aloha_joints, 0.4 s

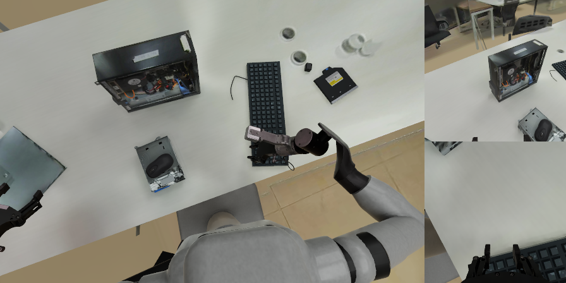R joints -7 56 -17 -120 15 47 48, 295 -159 78, 14 53 -84, 90 -42 -11, 34. L joints 79 44 -111 -122 -64 52 -59, 260 430 441, 76 -30 -57, -39 -92 -3, 71. Camera 174 19 1006, 20 -4 -98, -20 -98 0
[1.379, 0.760, -1.937, -2.135, -1.118, 0.905, -1.027, 1.00, -0.120, 0.976, -0.302, -2.089, 0.270, 0.818, 0.839, 0.48]

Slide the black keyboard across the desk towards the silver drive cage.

[1.379, 0.760, -1.937, -2.135, -1.118, 0.905, -1.027, 1.00, 0.243, 0.964, -0.633, -2.054, 0.075, 0.933, 1.028, 0.35]
